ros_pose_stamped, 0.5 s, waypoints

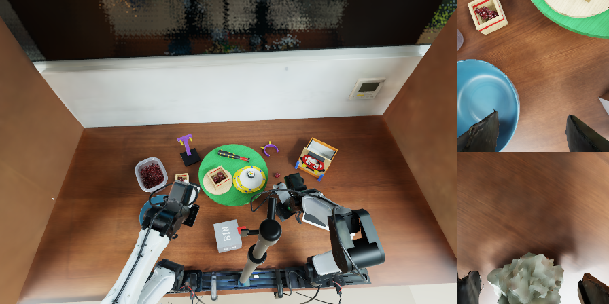R 258 -183 21, 23 13 -97, 51 -86 1, 66. L 213 194 188, 48 -2 -88, -31 -94 -15, 51. Camera -106 41 1012, 55 0 -83, -3 -100 -2
right_pose: {position: {x: 0.2582, y: -0.1826, z: 0.0209}, orientation: {x: -0.956, y: -0.263, z: -0.128, w: 0.032}}
right_gripper: {position: 0.0660}
left_pose: {position: {x: 0.2128, y: 0.1941, z: 0.1883}, orientation: {x: -0.953, y: 0.174, z: -0.244, w: 0.036}}
left_gripper: {position: 0.0506}

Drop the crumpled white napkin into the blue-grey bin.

right_pose: {position: {x: 0.2581, y: -0.1826, z: 0.0209}, orientation: {x: -0.956, y: -0.263, z: -0.129, w: 0.032}}
right_gripper: {position: 0.0656}
left_pose: {position: {x: 0.1897, y: 0.0887, z: 0.1543}, orientation: {x: -0.898, y: 0.427, z: -0.092, w: 0.061}}
left_gripper: {position: 0.0498}
